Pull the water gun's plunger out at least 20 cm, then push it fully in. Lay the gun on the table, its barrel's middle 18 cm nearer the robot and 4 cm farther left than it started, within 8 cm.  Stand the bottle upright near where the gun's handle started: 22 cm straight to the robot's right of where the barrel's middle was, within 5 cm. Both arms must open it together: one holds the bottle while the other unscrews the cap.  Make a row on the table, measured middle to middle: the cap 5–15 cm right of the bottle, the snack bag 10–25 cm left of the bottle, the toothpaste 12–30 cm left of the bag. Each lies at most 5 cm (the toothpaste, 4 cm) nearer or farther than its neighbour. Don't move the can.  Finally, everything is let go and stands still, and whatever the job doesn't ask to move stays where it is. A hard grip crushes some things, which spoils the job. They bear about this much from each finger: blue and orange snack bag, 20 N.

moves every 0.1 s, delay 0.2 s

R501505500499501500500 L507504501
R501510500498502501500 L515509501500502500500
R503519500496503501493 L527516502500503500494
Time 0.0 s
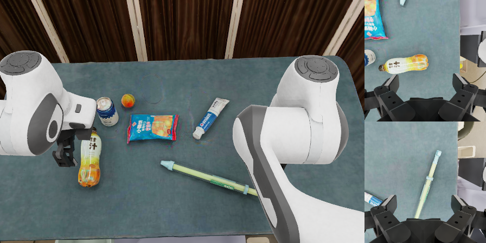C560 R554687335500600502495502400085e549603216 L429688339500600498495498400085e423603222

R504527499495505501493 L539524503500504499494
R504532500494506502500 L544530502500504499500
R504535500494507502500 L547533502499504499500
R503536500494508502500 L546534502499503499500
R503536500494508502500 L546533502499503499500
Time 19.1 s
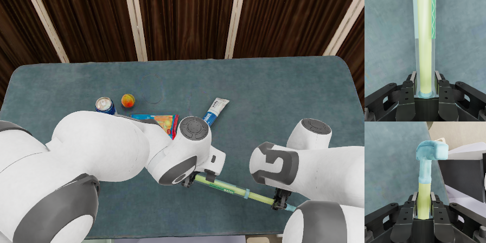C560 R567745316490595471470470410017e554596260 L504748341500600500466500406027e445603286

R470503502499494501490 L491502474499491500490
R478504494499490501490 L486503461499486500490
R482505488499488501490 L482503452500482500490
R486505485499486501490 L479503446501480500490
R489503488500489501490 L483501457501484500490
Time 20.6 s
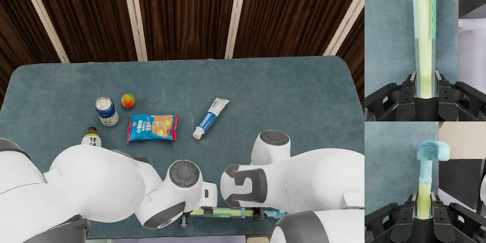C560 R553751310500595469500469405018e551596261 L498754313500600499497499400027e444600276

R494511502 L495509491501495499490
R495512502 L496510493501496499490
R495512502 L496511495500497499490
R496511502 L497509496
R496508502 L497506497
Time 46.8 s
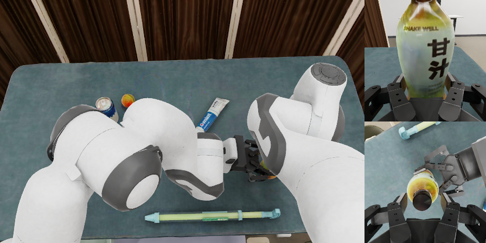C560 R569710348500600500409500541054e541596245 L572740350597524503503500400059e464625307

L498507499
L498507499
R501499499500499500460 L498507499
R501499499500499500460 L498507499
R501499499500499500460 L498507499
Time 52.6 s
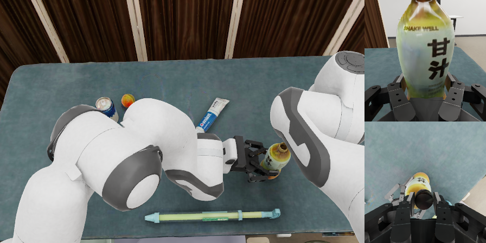C560 R579700349499600501562501421029e554596239 L572740349597524503503500400059e464626307

R533521502499520500490 L498507500
R531531504500522499490 L498507500
R524532505500520499490 L498507500
R519540504500521499490 L498507500499500502526
R514545504501522499490 L498506500499500502526
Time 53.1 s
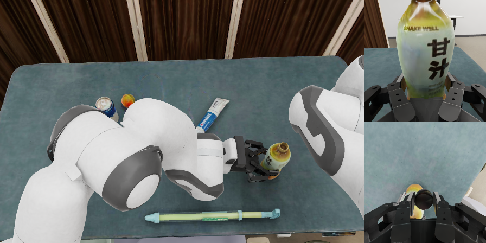C560 R592705348499600499543500410029e555596244 L572740349597524503503500400059e464626307

R510544503501521500490 L497506500499500502526
R505548501501521500490 L491502501499500502519
R502550500502521501490 L486495502500500501510
R500548500502520501490 L484490502
R499550499502517501490 L475485501
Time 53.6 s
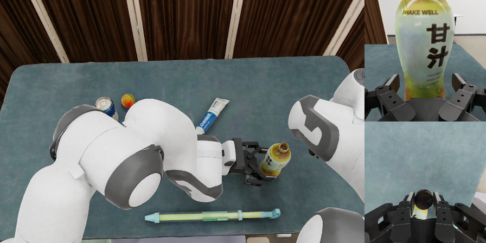C560 R597719350500600498523498403029e557596256 L571743349597525503503499400084e465627308

R499551499502514500490 L467480499
R499553499502512500490 L460474498
R499555499502510500490 L457468496501502502500
R498555499502508501490 L456463495501503505500
R498553500502506501490 L459461493500503507500
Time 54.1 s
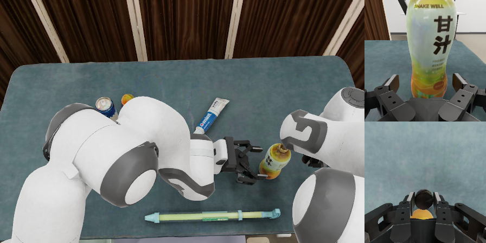C560 R597736349500600499508499400029e559598270 L563744351596527504505499400085e462624307

R497548500502503501490 L459456492500502513500
R499543500 L459452492500502519500
R500531500 L466457491501501517500
R502523501 L465454492501501519500
R503517502 L463455490501502521500
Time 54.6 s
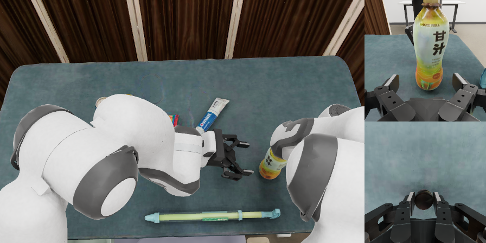C560 R596753349499600498504499400029e561603284 L551736351592539503503499400085e455614300

R503511503502502500490 L469465490501502518500
R503509503502502500490 L467469497504505517500
R502507503502502500490 L464475503506508517500
R502506503502502500490 L459485512508513517500
R502505502502502500490 L457491521510516516500
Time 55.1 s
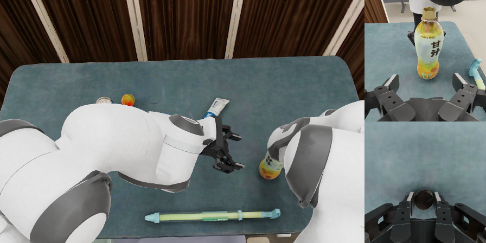C560 R596758349499600498504498400029e562605289 L542725351582557499499500400085e448605287

R502504502502502500490 L456495527511518515495
R502503502502502500490 L458497530511519514495
R501503502502502500490 L462496530511521512500
R501503501 L465497531510521512500
R501502500 L467498532510522512500
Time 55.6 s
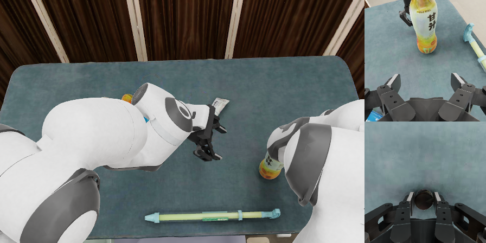C560 R596759349500600498504498400029e562606290 L527725359567574491476510403080e444603286

R501502500 L468500534510522512500
R501502500 L468501535510522513500
R501502500 L468502536511523513500
R501502500 L468502536511523512494
R501502500 L467502537511523512494
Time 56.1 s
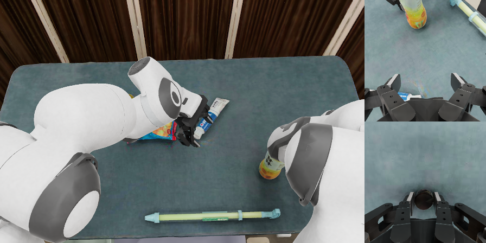C560 R596759349499600499503499400029e562606290 L513726369550585485449515415080e443604290

R501502500 L466501537511524512495
R501502500 L466500538511524512500
R501502500 L466500538511524513500
R501502500 L466499538511523513500
R501502500 L466499538511523513500
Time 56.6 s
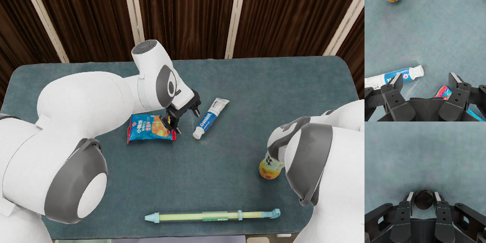C560 R596759349499600499503499400029e562606290 L500729380531594485425515435073e444607295

R501502500 L466499538511524513500
R501502500 L465499538511524513495
R501502500 L465498539511524513495
R501502500 L467498538510523511500
R501502500 L470497536509522509500
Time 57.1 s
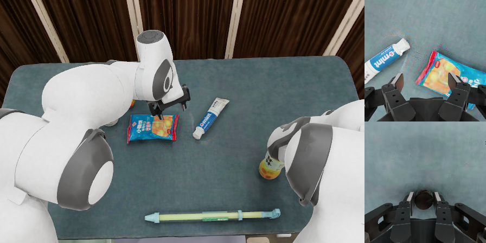C560 R596759349499600499503499400029e562606290 L487732391512599491408507461069e445610300

R501502500 L477496532508518506500
R501502500 L480496529506516504500
R501502500 L484495527505514502500
R501502500 L486494525505513501500
R501502500 L488494522504511501500
